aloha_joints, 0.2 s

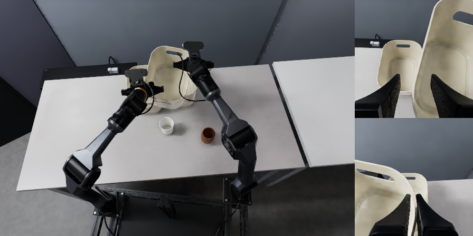R joints 32 107 -114 -24 51 36, 501 -130 350, 81 3 -58, -3 -100 -9, 8. L joints -51 97 -97 38 54 -53, 407 72 332, 81 -6 -59, -4 -100 5, 44. Camera -144 -29 1062, 46 -2 -89, -9 -100 -2
[-0.895, 1.699, -1.692, 0.660, 0.950, -0.924, 0.44, 0.557, 1.875, -1.981, -0.414, 0.898, 0.632, 0.08]

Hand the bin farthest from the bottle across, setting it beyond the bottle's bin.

[-0.897, 1.693, -1.693, 0.661, 0.955, -0.933, 0.45, 0.558, 1.877, -1.981, -0.415, 0.899, 0.633, 0.00]
